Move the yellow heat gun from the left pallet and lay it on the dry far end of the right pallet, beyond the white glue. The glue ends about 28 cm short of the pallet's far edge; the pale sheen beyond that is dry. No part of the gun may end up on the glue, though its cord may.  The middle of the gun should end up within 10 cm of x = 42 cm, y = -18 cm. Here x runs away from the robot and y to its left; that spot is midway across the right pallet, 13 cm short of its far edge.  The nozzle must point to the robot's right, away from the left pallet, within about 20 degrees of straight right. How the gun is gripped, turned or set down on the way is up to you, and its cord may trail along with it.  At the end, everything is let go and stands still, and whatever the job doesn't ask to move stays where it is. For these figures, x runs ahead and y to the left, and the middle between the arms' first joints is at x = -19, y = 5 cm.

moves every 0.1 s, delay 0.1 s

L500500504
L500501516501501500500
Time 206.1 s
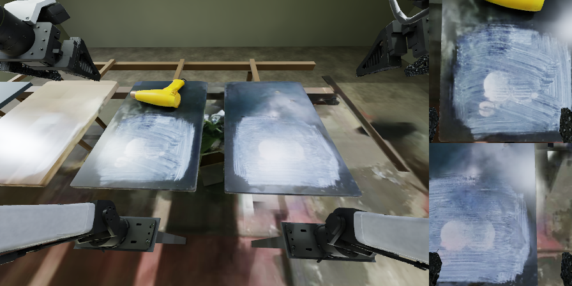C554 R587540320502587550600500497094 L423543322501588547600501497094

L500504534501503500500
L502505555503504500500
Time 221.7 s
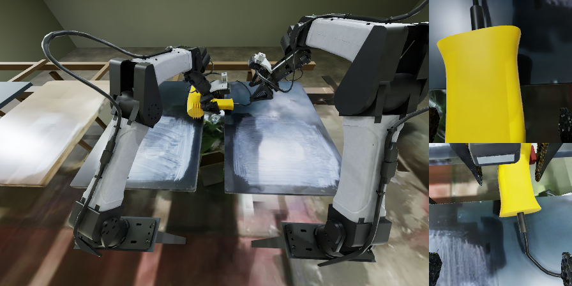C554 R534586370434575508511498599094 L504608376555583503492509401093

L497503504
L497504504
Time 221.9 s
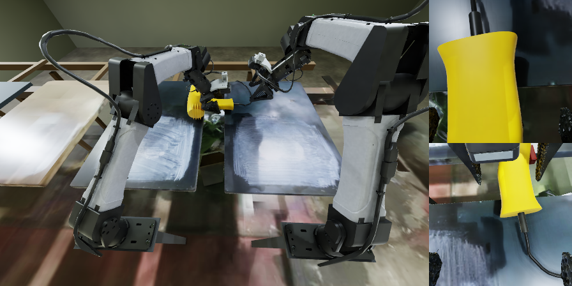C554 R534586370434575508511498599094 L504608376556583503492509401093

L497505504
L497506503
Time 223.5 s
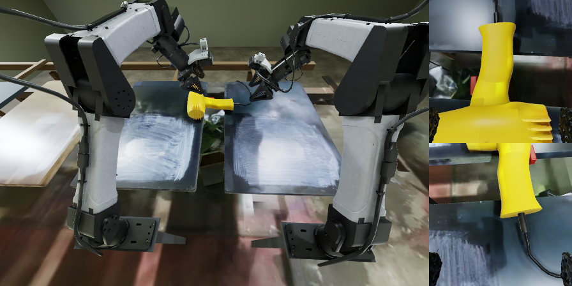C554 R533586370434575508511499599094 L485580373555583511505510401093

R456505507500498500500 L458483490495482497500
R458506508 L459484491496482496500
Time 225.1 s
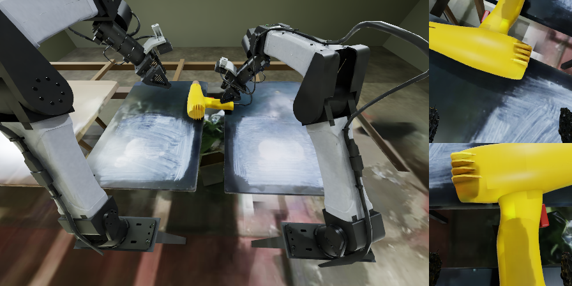C554 R505591373434575504505499600094 L456569364551583522538500408093

R497501502 L497503499499498498500
R498501502 L497503500499498498500
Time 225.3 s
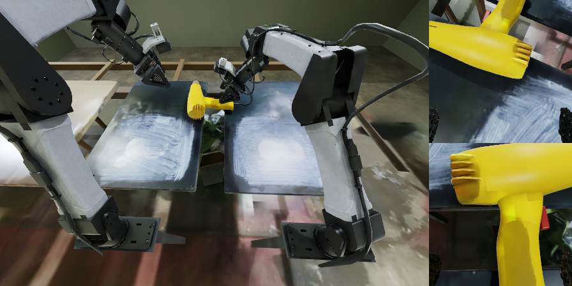C554 R505591373434575504505500600094 L456569364551583522539500408093

R498501502 L497503500499498498500
R498501502 L497503500499498498500
R498501502 L497503500499498498500
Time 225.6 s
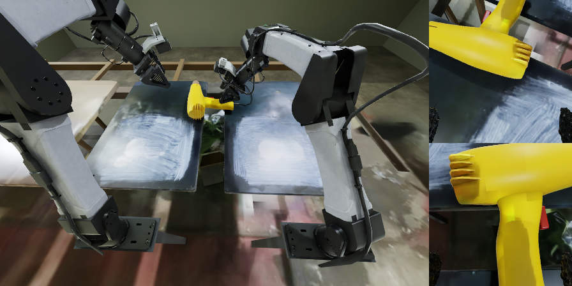C554 R505591373434575504506499600094 L456569364552583522539500408093

R498501501 L498502500
hold
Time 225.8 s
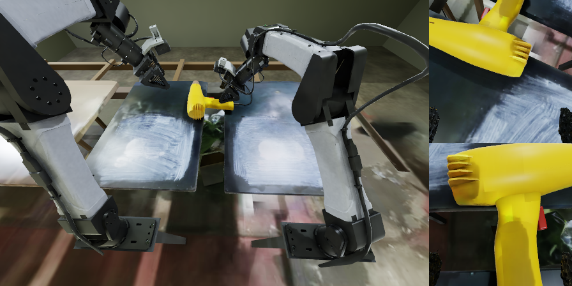C554 R504591373434575505506499600094 L455570363552583521540498408093

L500498502
L500498502
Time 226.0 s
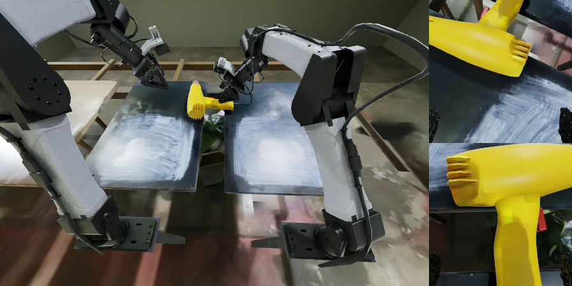C554 R504591374434575505506499600094 L455570363553582521540497409093

hold
hold
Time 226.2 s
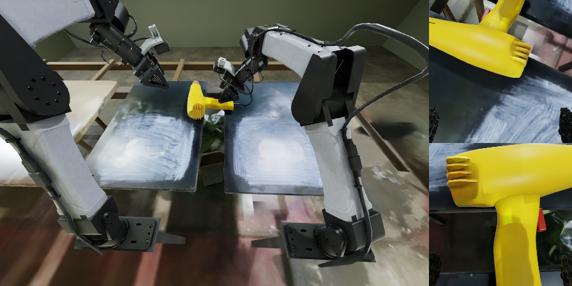C554 R504591374434575505506499600094 L455570363553582521540498409093

hold
R494512507503498501500
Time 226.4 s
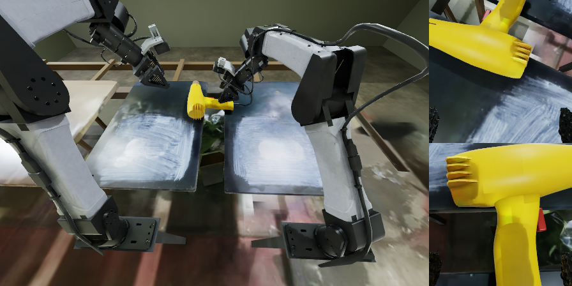C554 R504591374434575505506499600094 L455569364553582522540498408093

R487523516507497503500
R483531521509496504500
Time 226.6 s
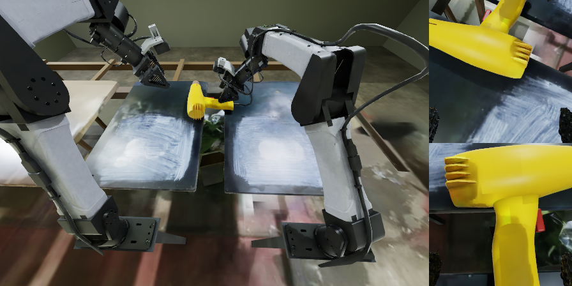C554 R503591375434575506506497600094 L455569364553582522540498408093

R485528517508496503500
R486525512506497503500
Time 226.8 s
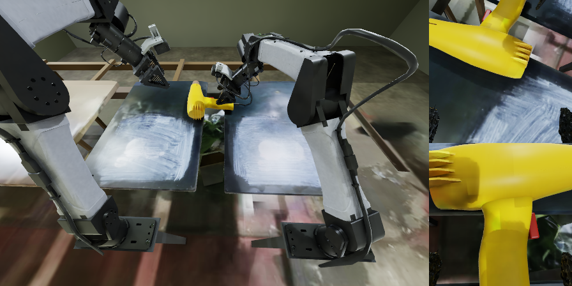C554 R501597378433574508505494600094 L455569364553582522540498408093

R488519508505497503500
R489517506504497502500
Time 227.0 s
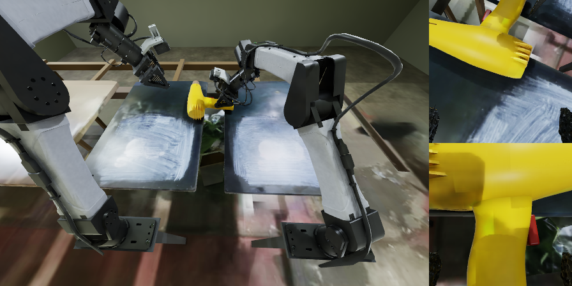C554 R499601379433573509504492600094 L455569364553582522540498409093

R490517504503498502500
R491517502
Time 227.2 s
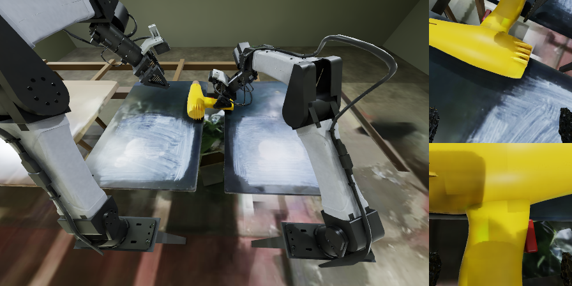C554 R498603380432573510504490599094 L455569364553582522540498409093

R493514501
R494511502
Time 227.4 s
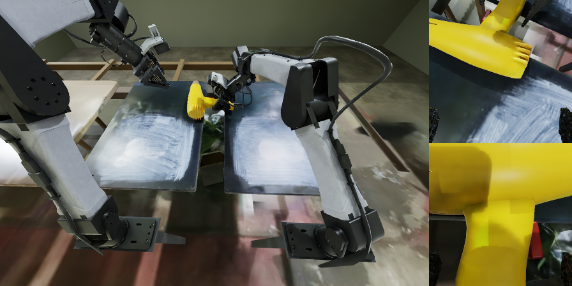C554 R497605380432573510503489599094 L455569364553582522540498409093

R495512501
R495514501
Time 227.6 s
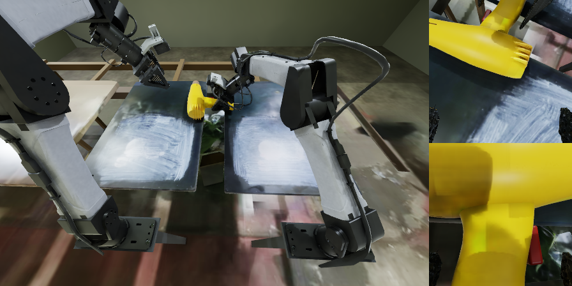C554 R496606381432572511503488599094 L455569364553582522540498409093

R495515500
R496513499
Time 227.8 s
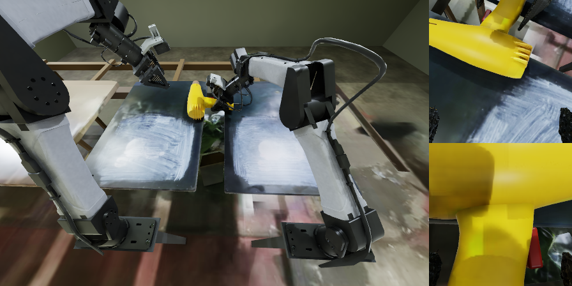C554 R495607381431572511503487599094 L455569364553582522540498409093

R498508499
R499505499
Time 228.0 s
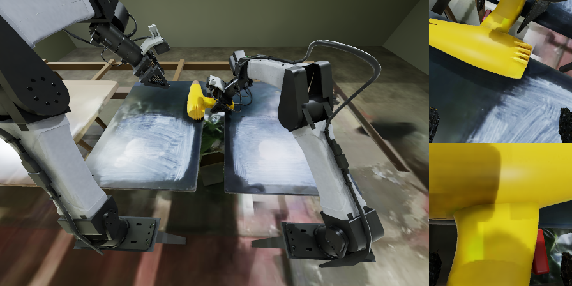C554 R495609381431572511503488599094 L455569364553582522540498409093

R500504499
R500504499
